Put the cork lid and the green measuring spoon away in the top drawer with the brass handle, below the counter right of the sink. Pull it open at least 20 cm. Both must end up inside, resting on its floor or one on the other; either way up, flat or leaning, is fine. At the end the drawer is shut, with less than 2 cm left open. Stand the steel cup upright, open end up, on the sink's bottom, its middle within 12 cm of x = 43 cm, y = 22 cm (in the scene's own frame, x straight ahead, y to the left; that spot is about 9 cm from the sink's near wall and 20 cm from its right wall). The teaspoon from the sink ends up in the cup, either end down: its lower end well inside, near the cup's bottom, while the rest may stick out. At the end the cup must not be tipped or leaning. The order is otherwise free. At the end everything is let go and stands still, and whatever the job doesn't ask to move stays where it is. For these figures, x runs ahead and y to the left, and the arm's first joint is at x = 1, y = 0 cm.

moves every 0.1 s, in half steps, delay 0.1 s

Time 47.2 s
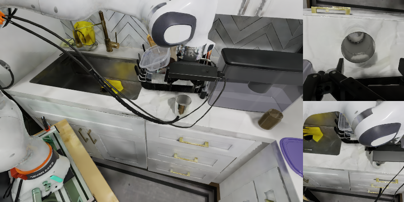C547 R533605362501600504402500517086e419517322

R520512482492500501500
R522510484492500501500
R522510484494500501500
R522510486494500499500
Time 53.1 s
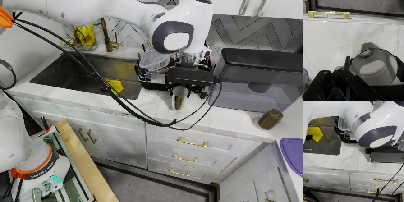C547 R532611361500600500402500518068e420517322

R475498511500508500490
R449496523500516500490
R422494532500524500490
R408492536500526500490
R401490537502528498490
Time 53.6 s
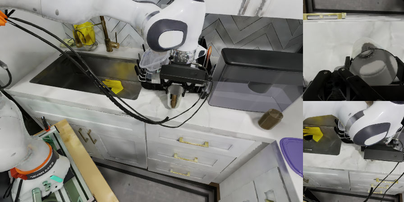C547 R524611365499600499404499527068e416516321

R429492524502520498490
R431492523502522496490
R429494524502524496490
R420496531503528494490
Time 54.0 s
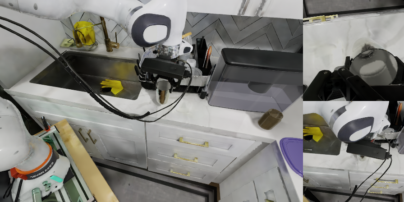C547 R512609369498600499408498538068e409513317

R437496527503520494490
R434496529503520494490
R432496531503524494490
R424496536503528494490
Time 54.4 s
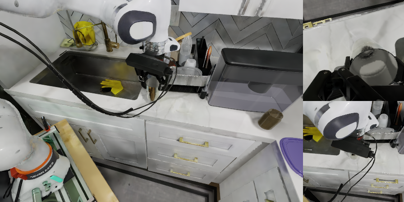C547 R500608373497600499413498549068e403512313

R442498530503520492490
R440500532503522492490
R438504533503526494490
R427508540503530494490
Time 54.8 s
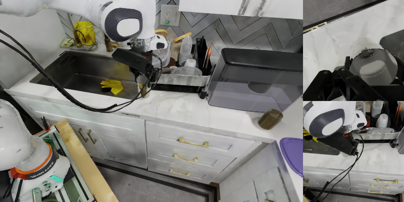C547 R490608378497600499419499559068e397511310

R446508534503522494490
R446514538503522494490
R443518540505526494490
R434524547505530494490
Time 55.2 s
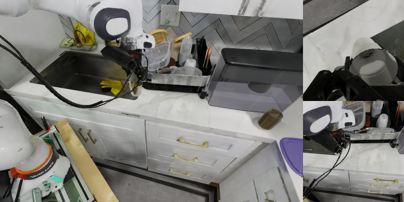C547 R480610383498600498427500569068e394510308

R449520541505524494490
R449526545505524494490
R448532549504528496490
R442540556504532496490
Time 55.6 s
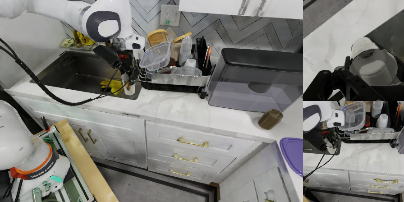C547 R471613388499600497437501577068e391510308

R455532547506524499490
R456538552506524499490
R458546556506528499490
R451556563506532501490
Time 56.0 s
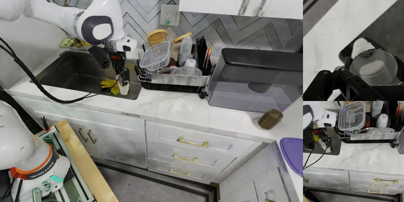C547 R463618394501600497447503585068e391510309

R462548554506524501490
R459552558506524503490
R459554560506526503490
R452560567506530503490
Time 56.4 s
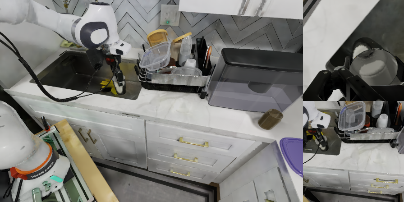C547 R456625400501600497458503591068e392511312

R464550556506524503490
R461554558506526503490
R459556562506528503490
R452562567506530503490
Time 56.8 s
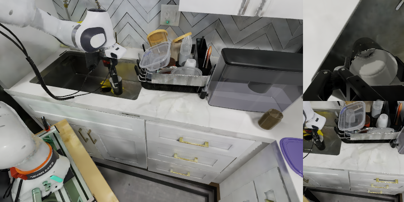C547 R450632407501600498469503595068e394511317

R462550556506524503490
R464556556504524502490
R465560559504528500490
R463570564504532500490
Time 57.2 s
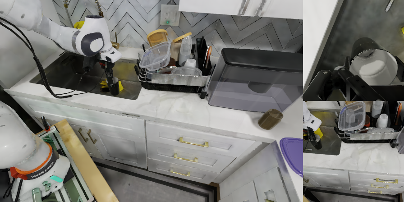C547 R443639413500600498482502598068e397512323

R474556555504524500490
R484566555504524500490
R496574554504528500490
R500588558504532500490
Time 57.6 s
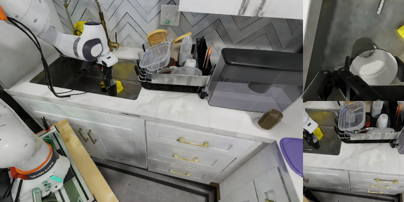C547 R439648418501600499495501600068e401514330

R501572550502524502490
R503580549502522502490
R509584547502524502490
R511586545504524500490
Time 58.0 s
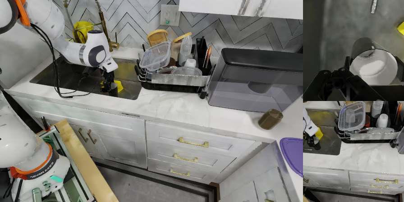C547 R438658422501600498507502600068e407518338

R510594539504518502490
R508600533504514502490
R507594529504508502490
R507586525502506500490
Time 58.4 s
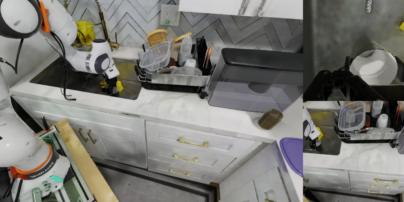C547 R439671424500600499514501599068e412523346

R508558523502504500520
R506534523504504500520
R506516523504502500520
R506508521504502498513
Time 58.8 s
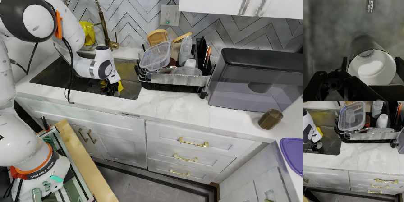C547 R439677425500600498515502599084e415527351

R504508517
R504510515
R503510512
R503510508
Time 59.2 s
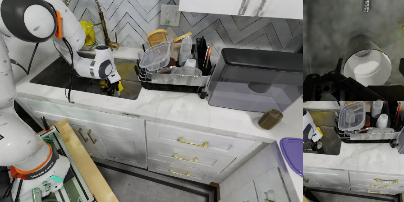C547 R439678426500600500516500599088e415528351

R502508504
R502504502
hold
hold
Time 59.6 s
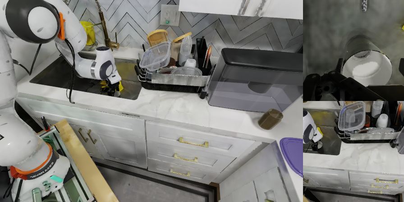C547 R440679427500600500516500599088e416529352

R500472500
R498450500
R488418499500500504495
R477394493499500508495
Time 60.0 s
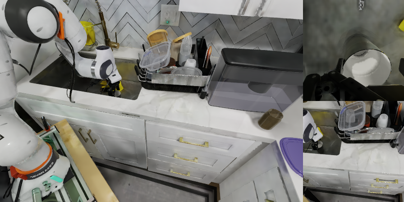C547 R440674429501600501517499599085e414527350

R445418492500500520473
R420450491501498528477
R415484485501496530480
R411512484500496534470
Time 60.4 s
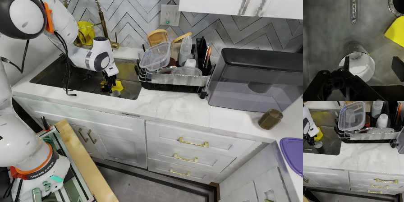C547 R432667432492600503518498598060e412524347

R409522488502496536479
R414526493502496536480
R424530500502496532480
R435530503501498528490
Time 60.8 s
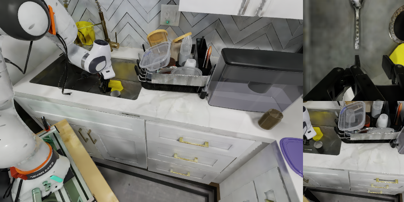C547 R420671432478597504517499598039e414525348

R447526508503498525491
R456522513504498523500
R468514513504498517500
R477514512505498513500
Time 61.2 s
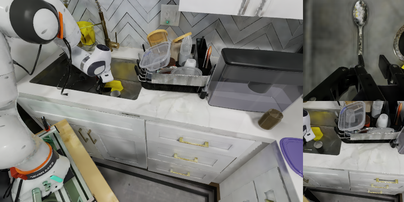C547 R413675432469595504517501599030e416528351

R483514508503500510500
R485514506503500508500
R487514505503500506500
R487514505505500507500
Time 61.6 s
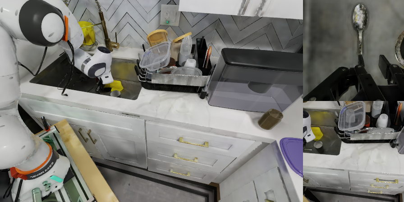C547 R411678433468595504517502599030e418530353

R485514506505498507500
R487510505503498506500
R489504505504498504500
R491498505504500504500
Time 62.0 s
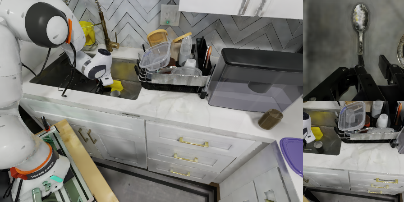C547 R410680433467594504517502599030e419531354

R491496505
R492494503
R492494503
R494496503
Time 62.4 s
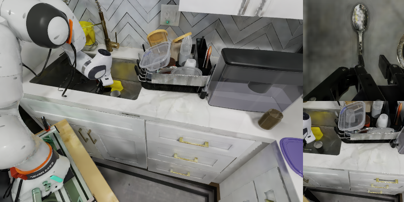C547 R410680433467594505517501599030e419532354

R498496502
hold
hold
hold
